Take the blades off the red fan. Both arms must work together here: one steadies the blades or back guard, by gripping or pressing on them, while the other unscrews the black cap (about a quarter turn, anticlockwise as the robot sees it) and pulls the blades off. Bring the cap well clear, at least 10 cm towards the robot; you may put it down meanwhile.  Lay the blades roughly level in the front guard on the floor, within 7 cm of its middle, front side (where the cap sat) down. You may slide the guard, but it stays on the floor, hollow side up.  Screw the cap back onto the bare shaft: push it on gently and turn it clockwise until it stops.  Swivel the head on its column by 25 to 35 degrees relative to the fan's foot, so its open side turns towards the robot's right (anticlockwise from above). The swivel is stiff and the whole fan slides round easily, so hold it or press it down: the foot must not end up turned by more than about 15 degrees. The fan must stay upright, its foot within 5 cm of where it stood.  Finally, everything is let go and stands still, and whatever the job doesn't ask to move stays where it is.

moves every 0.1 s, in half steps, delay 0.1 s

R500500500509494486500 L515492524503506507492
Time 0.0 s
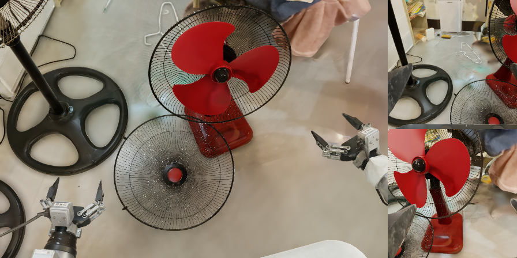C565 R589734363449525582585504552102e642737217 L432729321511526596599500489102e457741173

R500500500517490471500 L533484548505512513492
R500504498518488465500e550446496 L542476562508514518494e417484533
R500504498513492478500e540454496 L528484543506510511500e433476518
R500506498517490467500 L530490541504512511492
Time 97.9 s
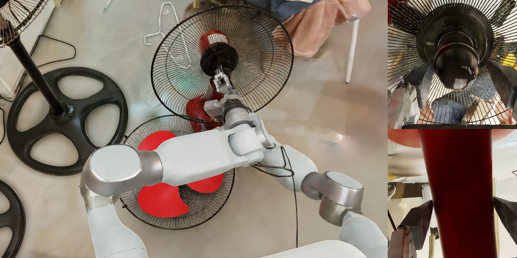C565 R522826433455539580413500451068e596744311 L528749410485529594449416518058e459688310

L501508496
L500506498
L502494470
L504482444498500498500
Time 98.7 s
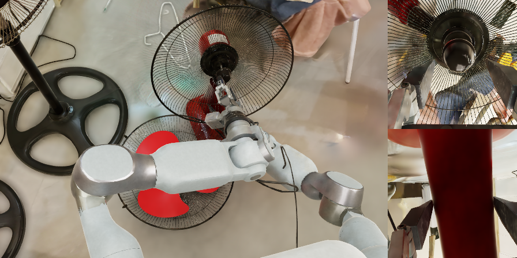C565 R522826433455539580413500451068e596744311 L529746398487531594445419519058e454683308

L448488475497500477500e429470468
L457488483499502475494e436470464
L443490488498504469494
L442496492496500479500
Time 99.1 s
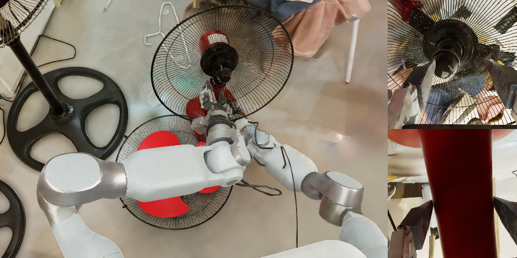C565 R522826433455539580413500451068e596744311 L516744394495535593429433522054e438679300

L449494491497500477500
L449494489497504469500
L442494496499500477500
L448492493499500477494
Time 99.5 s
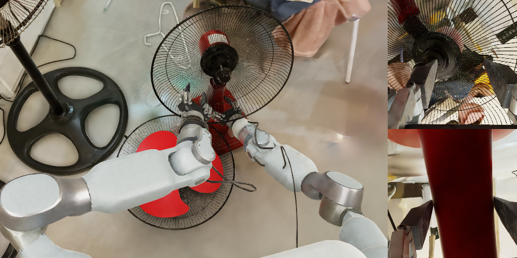C565 R522826433455539580413500451068e596744311 L505742393502538593418447523052e424678288

L447494489497502469494
L444494494499500477495
L448494493499500477495
L445496490496502471500
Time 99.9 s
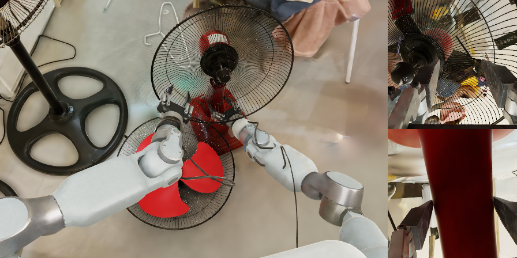C565 R522826433455539580413500451068e596744311 L496741391512538592411464526046e414678276

L442496494496498479500
L444496494497500477500e466518438
L442494492497502469500e465522425
L435498498499496477500
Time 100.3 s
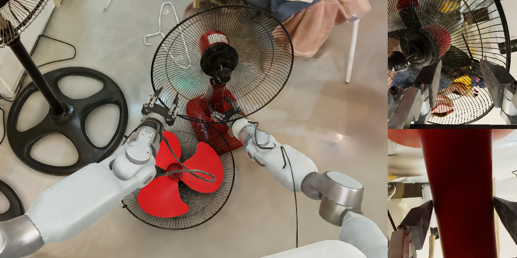C565 R522826433455539580413500451068e596744311 L486739389519538590406480528043e408680266

L449498499498500479494
L456498497497502475494
L436500501497498477495
L465500501499498487500
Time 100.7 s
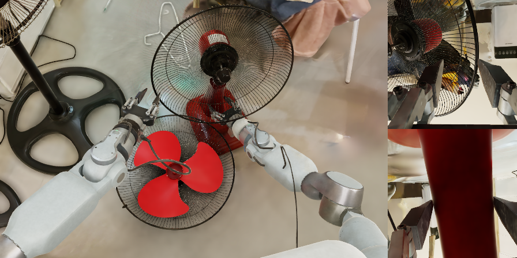C565 R522826433455539580413500451068e596744311 L474738388527536590404499529038e403682255

L484504515499498494500
L497508522499500494500
L496510526
L495510522501500496500
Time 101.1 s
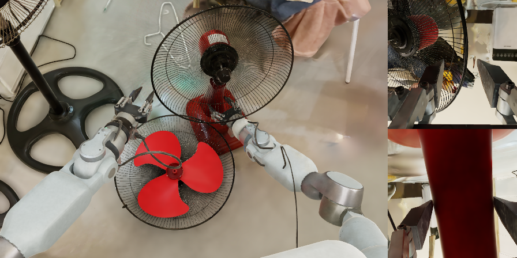C565 R522826433455539580413500451068e596744311 L472739391527535590404503528037e403683255

L498506518501500496500
L497508516499500496500
L499506514
L497506516499500496500
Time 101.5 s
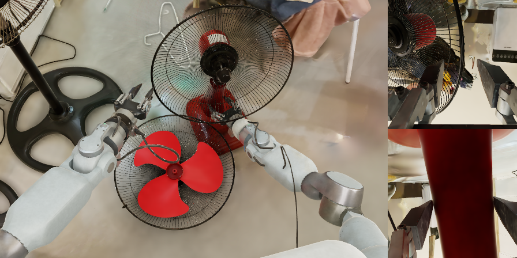C565 R522826433455539580413500451068e596744311 L471740394529534589404506528037e404684257

L497506512
L498502508
hold
hold
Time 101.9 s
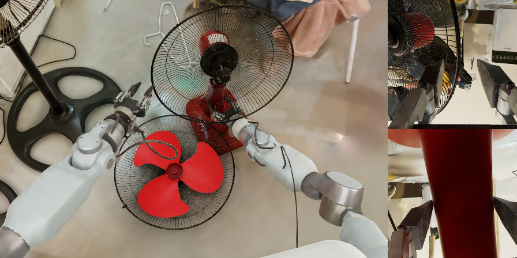C565 R522826433455539580413500451068e596744311 L471741396529534589404508528037e405684260

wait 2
L507506514500500500495
L512512529500500500495
L512514537500498500493
L510514537500498500495
L508514537500498500494
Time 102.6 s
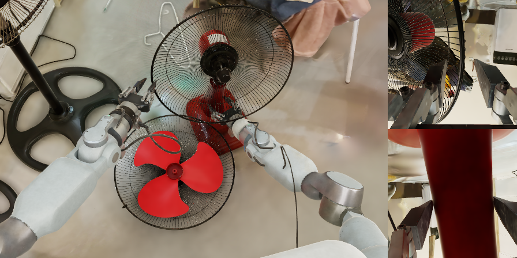C565 R522826433455539580413500451068e596744311 L474743402529534589404508528030e408686265

L508514539
L503508523502500500472
L500502508502500500473
L496502501500498500484
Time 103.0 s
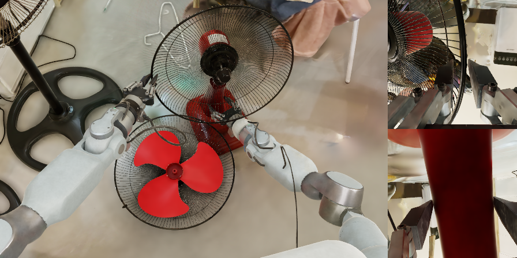C565 R522826433455539580413500451068e596744311 L475745407529534590404508528008e410687270

L500500500500500500493
L500500498500500500493
L500500498500500500493
L504500491500494500493
L508500483500490500493
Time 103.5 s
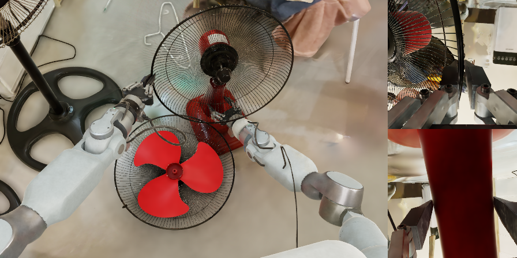C565 R522826433455539580413500451068e596744311 L475745407528534590404507527008e410687270

L520500465498484500493
L526500454498478500493
L538500447500472498493
L545500444500470498493e512530513
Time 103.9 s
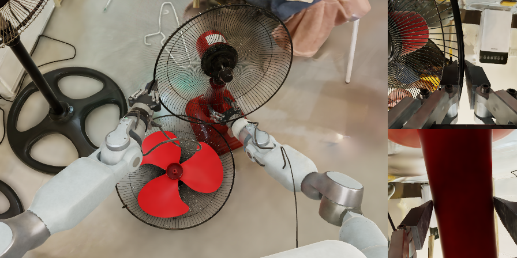C565 R522826432454539580413500450068e596744311 L478745401513534593401507512008e410688269

R503500503 L555502444498472498493e521536525
R503500503 L554500450498476498493
R503500503 L544500465500484498493
R503500503 L540500474500488498493
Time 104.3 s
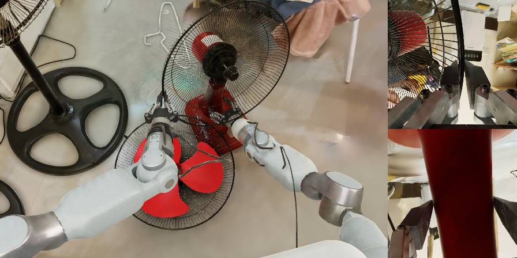C565 R522826432454539580413500450068e596744311 L484745393493534594401507490008e414694274

L538500477500488498493
L537500479500490498493
L534500483500494498493
L530500486498498500493
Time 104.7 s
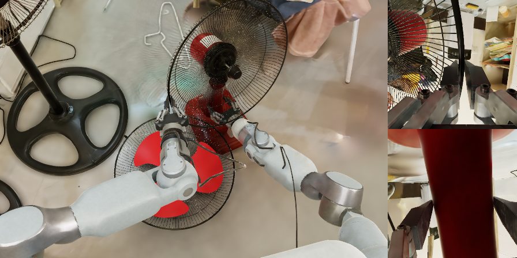C565 R522826432454539580413500450068e596744311 L489745389483533593402507479008e419697280

L529500488498498500493
L529500488500496498493
L529500488500496498493
L529500490500496498493
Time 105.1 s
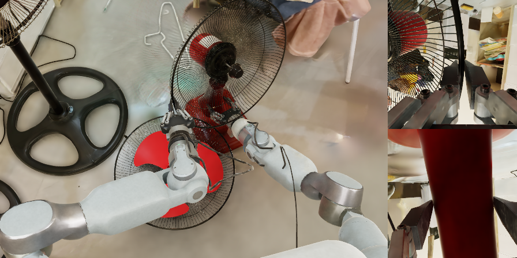C565 R522826432454539580413500450068e596744311 L491745387479534592403507475008e421698283

L526500491
L522500494
L515500497
L515500497
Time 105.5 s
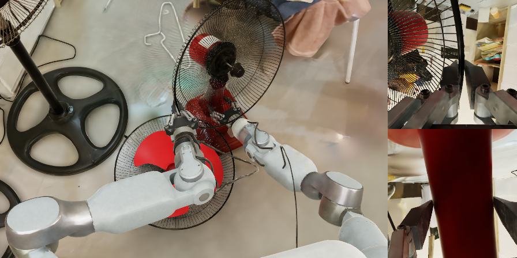C565 R522826433454539580413500450068e596744311 L493745386477534591404507473008e423699285

L515500497
L513500497
L511500498
L506500499
L506500499
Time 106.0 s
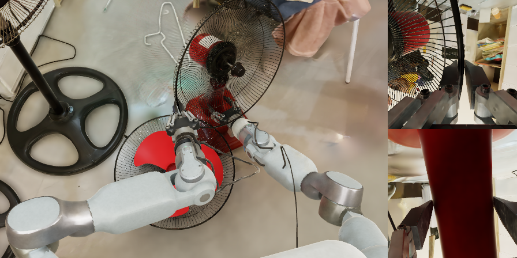C565 R522826433455539580413500451068e596744311 L494745386477534591404507473008e424699285

L504500499
L504500501
L504500501
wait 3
R498500498500500500530 L502500500500500500523
R498500498500500500530 L502500500500500500523
R498500498500500500527 L498500502500500500519
R497500497500500500511 L483500503500496502506
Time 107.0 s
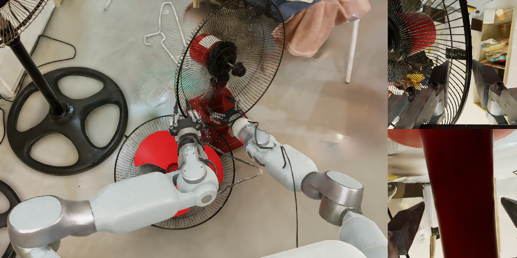C565 R523826433455539580413500451094e596744311 L497745386480534592403508476029e424700285

L481500502
L487500501
L493498503
L494498501
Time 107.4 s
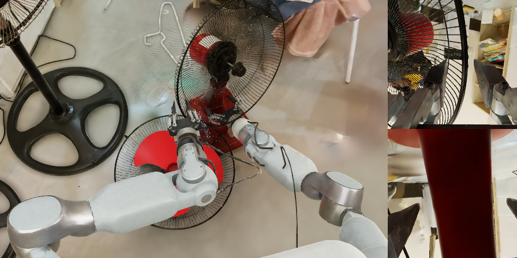C565 R522826433455539580413500451096e597745310 L496745386479534592404508475030e424699285

R516494475 L499490477
R529486451 L505482456
R528486445 L514482454
R515480440 L504484452
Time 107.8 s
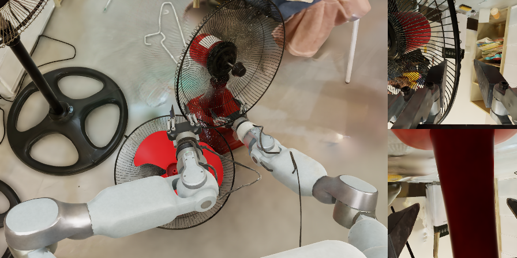C565 R529824426456539581412501452096e608745307 L496743380478534591404507474030e422699283

R515478440 L490484451
R520484445 L489486455
R508490465 L498492473
R502488472 L496494479e488506481
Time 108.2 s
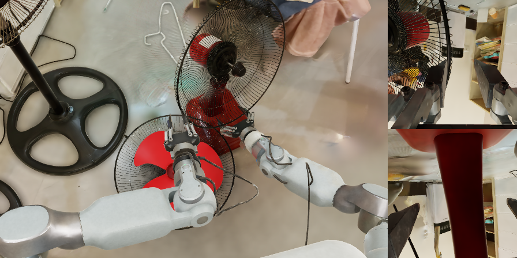C565 R533821418456539581412501452096e620744303 L493740373478534591404507474030e419698280

R510490473 L490494479e485508476
R514494474 L489496477
R509494477 L494496480
R504492482 L495498485
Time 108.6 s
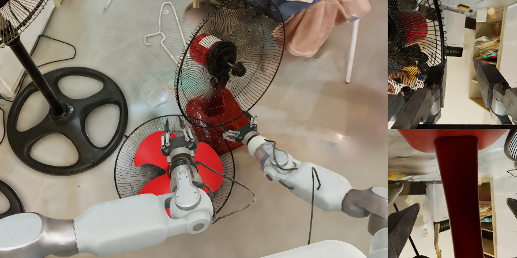C565 R535820413455539581413500451096e625743300 L491739369478534591404508474030e417698277

R505494485 L497498487
R505496485 L495500487
R505496485 L495500487
R505496487 L495500487
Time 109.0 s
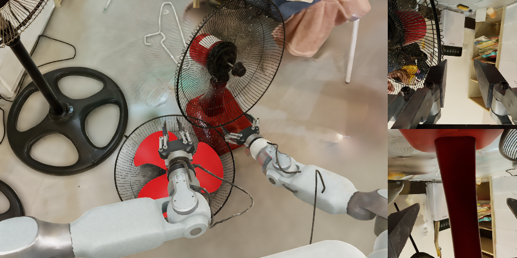C565 R536819410455539581413500451096e628742299 L490738367478534592404508474030e415698275

R502498490 L498500491
R501500496 L501500496
hold
hold
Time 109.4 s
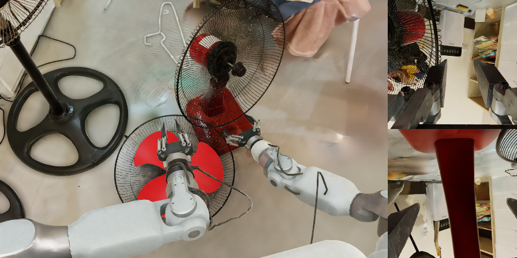C565 R537818409455539580413500451096e629742298 L489738366478534592404508474030e414698274

hold
hold
hold
hold
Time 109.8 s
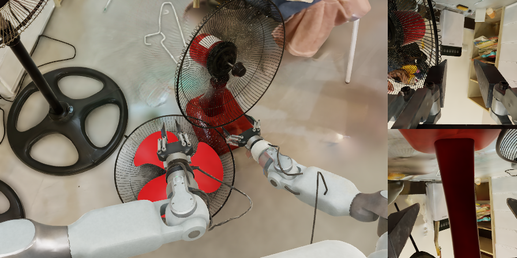C565 R537818409455539580413500451096e629742298 L490738365478534591404508474030e414698274

hold
hold
hold
hold
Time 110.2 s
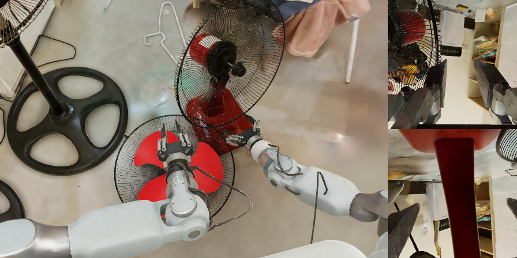C565 R537818409455539580413500451096e629742298 L490738365478534591404508474030e414698274

hold
hold
hold
hold
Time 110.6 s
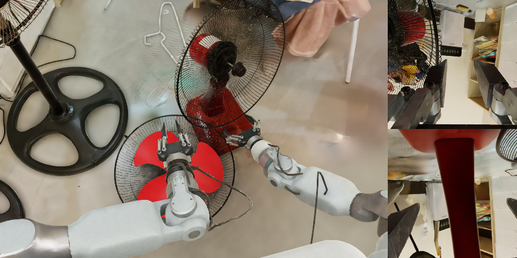C565 R537818409455539580413500451096e629742298 L490738365478534591404508474030e415698274

done
